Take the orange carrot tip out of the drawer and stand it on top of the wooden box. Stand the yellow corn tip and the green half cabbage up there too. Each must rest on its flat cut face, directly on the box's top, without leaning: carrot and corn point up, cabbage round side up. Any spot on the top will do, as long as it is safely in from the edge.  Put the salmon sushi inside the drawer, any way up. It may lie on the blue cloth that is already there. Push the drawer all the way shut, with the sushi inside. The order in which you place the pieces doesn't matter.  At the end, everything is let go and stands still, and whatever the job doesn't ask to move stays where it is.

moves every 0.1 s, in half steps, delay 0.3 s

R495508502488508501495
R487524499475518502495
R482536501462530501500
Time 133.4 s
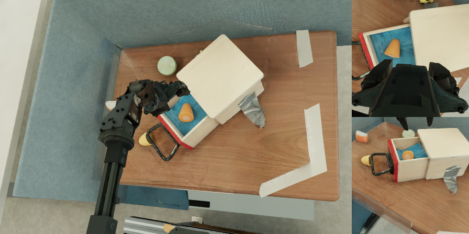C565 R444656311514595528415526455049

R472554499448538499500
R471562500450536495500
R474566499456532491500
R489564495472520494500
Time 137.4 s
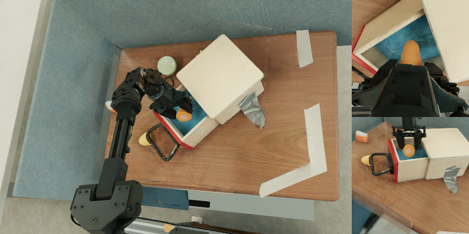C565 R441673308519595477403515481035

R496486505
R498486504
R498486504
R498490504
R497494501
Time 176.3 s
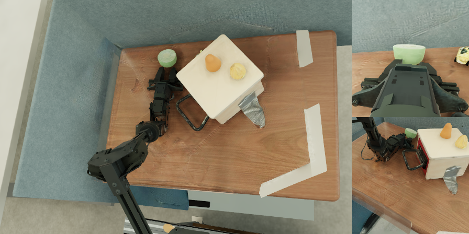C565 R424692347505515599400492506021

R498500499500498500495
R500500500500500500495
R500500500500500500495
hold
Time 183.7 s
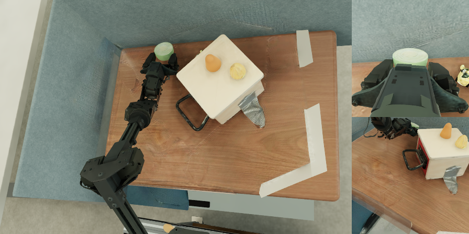C565 R424684353504537593401491508047

hold
R501492498493492490500
R501486498489482484500
R504470495484468471500
R510460491479460458500
R519444487480456447500
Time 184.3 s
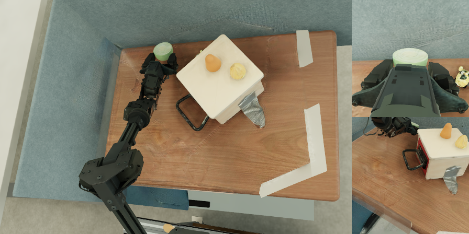C565 R424683352502540591400495505047

R524432485480454441500
R529432478478458436500
R533434471478462431500
R528434467478466427500
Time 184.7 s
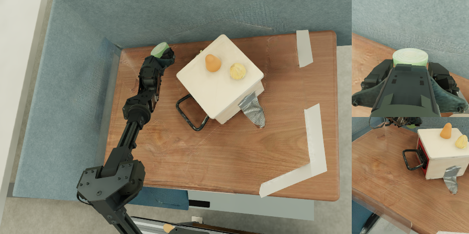C565 R425677349492557582408526472047

R522432466477468428500
R523438464478470427500
R528444462476476426500
R527454455470478425500
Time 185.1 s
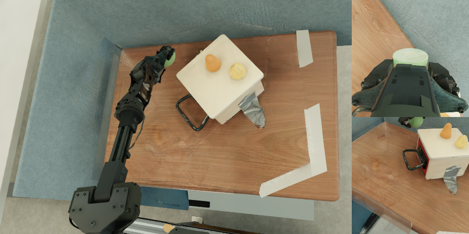C565 R433668341507575566442557441047

R528466451466482424500
R529478454464488425500
R531486455459490425500
R531496455456494426500
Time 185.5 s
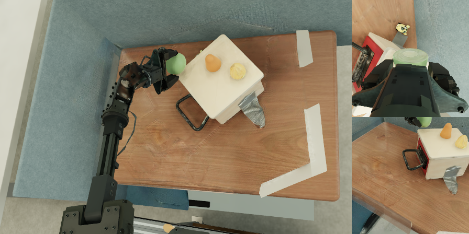C565 R443659332541576551487560421047

R531498459456498426500
R538500469460500427500
R546510477460502427500
R538530488470502440500
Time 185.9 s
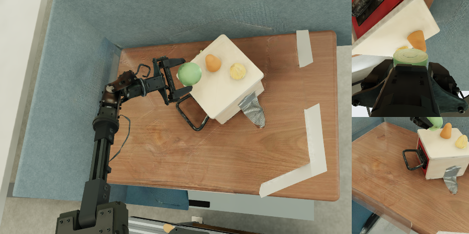C565 R452653322577554533516534407047

R527548499478500455500
R514558502488498477500
R508554501494498493500
R502538501
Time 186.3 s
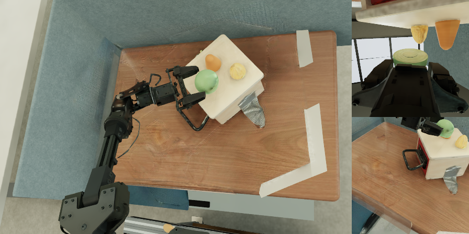C565 R459655319595520523523502403047

R500526500
R499516502500498500514
R499508502
R499504502
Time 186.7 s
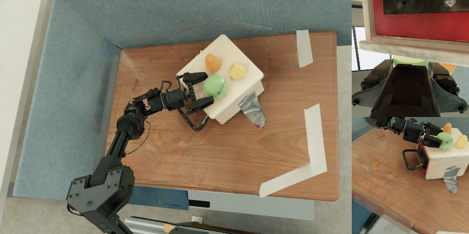C565 R461664319597514522523496403047

R499504502
R499504502
R499504502
hold
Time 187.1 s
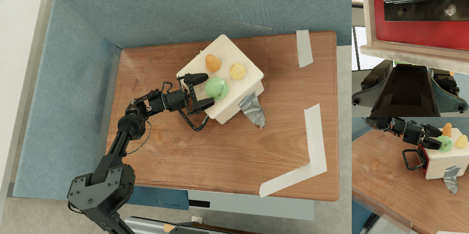C565 R461665319597514522523496403048

hold
hold
hold
hold
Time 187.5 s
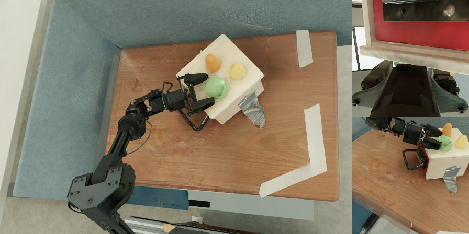C565 R461665319597514522523497403048

R484482497503500499500
R467466496504498500500
R454456495
R442454494504498500500
R436450491
R435452489
R446458493
R458466496
